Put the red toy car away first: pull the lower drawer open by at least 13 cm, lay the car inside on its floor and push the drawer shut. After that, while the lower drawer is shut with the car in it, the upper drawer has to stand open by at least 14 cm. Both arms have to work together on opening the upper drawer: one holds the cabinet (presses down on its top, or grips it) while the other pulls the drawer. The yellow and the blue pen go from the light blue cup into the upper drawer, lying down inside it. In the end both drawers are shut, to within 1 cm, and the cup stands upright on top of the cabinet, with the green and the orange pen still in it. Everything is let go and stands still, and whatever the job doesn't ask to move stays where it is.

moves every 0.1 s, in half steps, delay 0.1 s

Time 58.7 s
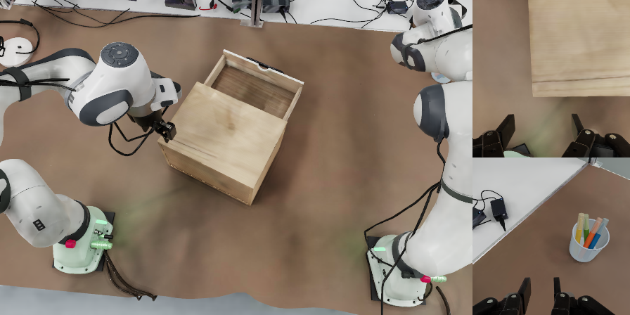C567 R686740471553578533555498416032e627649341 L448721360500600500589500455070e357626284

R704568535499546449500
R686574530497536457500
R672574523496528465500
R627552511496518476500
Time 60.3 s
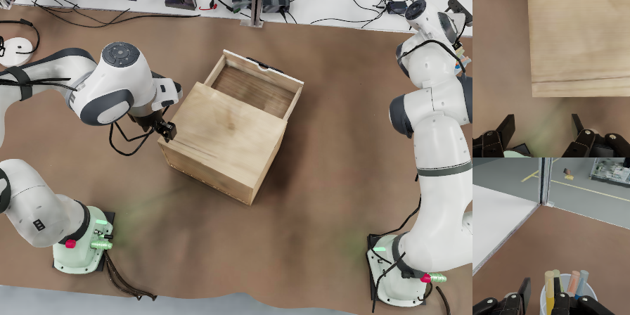C567 R722754478580559515528487405032e632680359 L448721360500600500589500455070e358626285

R494500499
R496498498
R499498497
hold
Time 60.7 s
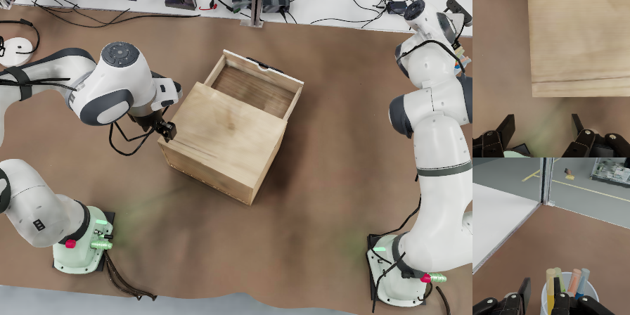C567 R722754478579559515528487405032e632680359 L448721360500600500589500455070e358626284

hold
hold
hold
hold
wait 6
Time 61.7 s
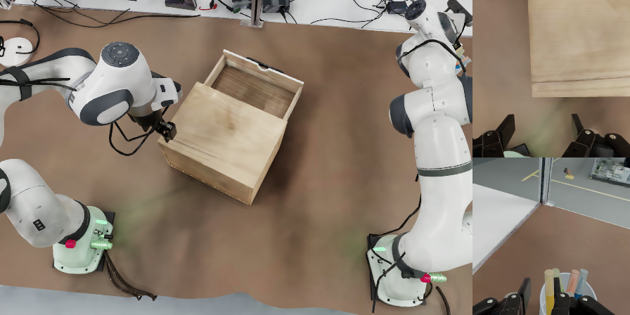C567 R722754477579559515528487405032e632680359 L448721360500600500589500455070e358626284

hold
hold
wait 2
R514504493501498498500
R525508487501496498500
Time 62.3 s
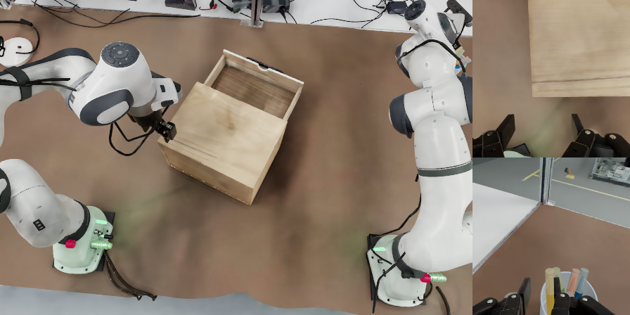C567 R721754477579559516528487405032e632679359 L448721360500600500589500455070e358626284

R526508486
R531510490
R532508497
R531508503
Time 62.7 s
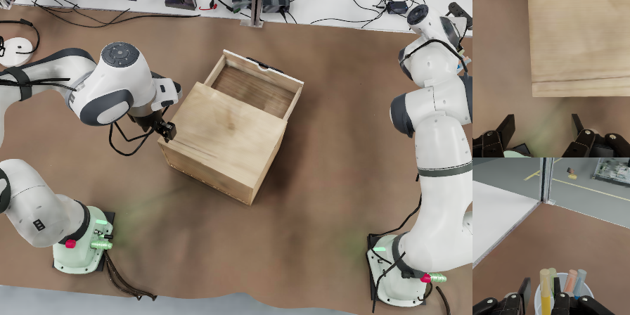C567 R724756476579559517530487406032e632679359 L448721360500600500589500455070e358626284

R525506507
R522510510
R521514512
R522516514
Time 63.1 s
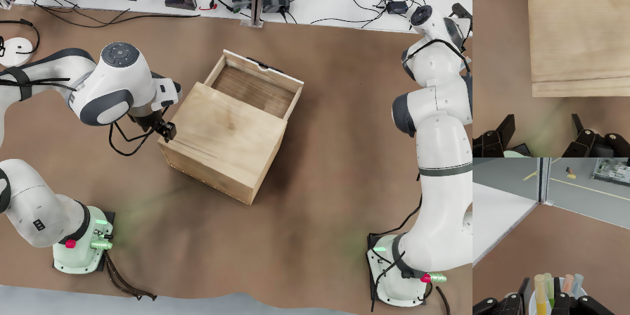C567 R727756475579559517530487405032e633679359 L448721360500600500589500455070e358626284

R526518516
R527518519
R524516520
R519512522
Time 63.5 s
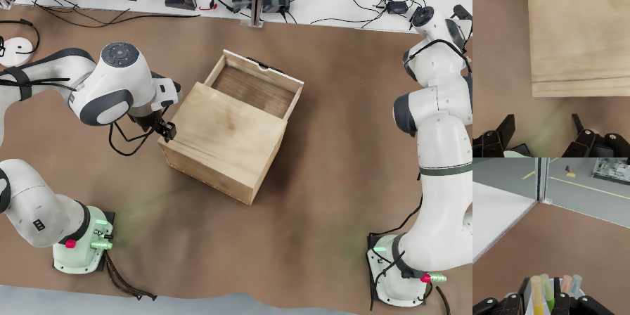C567 R728758474578560516529488405032e634679359 L448721360500600500589500455070e358626284

R514508522
R512506523
R512506523
R511506520
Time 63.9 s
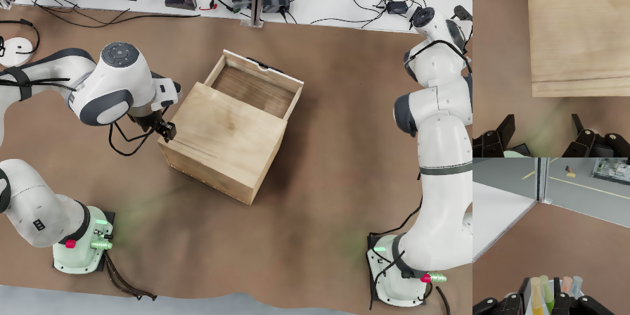C567 R729758474579560516529487405032e635680359 L448721360500600500589500455070e358626284

R507502519
R499496517
R494490513
R493490506
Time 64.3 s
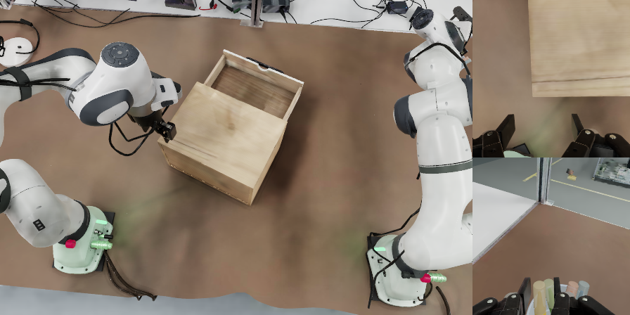C567 R731760477579558517530487406032e637683360 L448721360500600500589500455070e358626284

R496492498
R499496493
R501498492
R501498492
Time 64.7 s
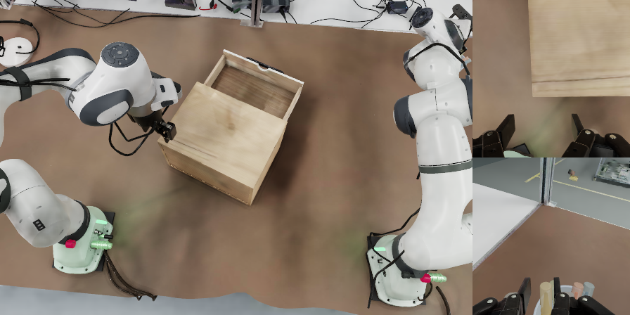C567 R730759478579558518531488406032e637684360 L448721360500600500589500455070e358626284

R501498494
R498498495
R498498495
R497500497
R497500497
R497500497
R497500497
R497500497
R500500496
R500500496
R500500496
hold
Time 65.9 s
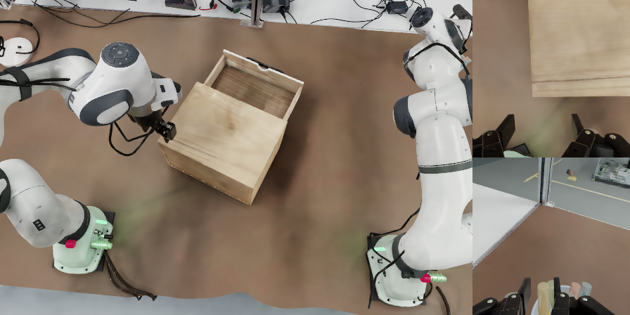C567 R730759477580558517530487405032e637684360 L448721360500600500589500455070e358626284

hold
hold
hold
R500498500502500501468
R499498502502500501468
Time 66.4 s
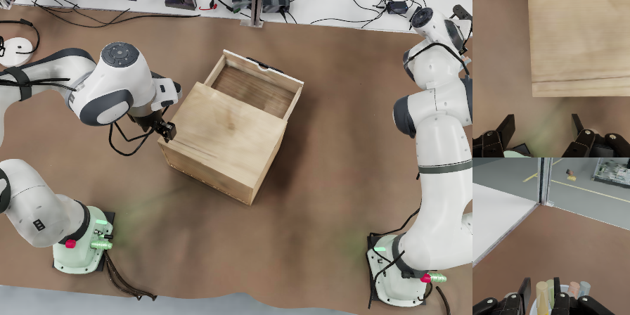C567 R730759477580558517530487405032e636684360 L448721360500600500589500455070e358626284

R499498502502498501472
R499500502502498501481
R502484505500498500487
R506468507501498498487
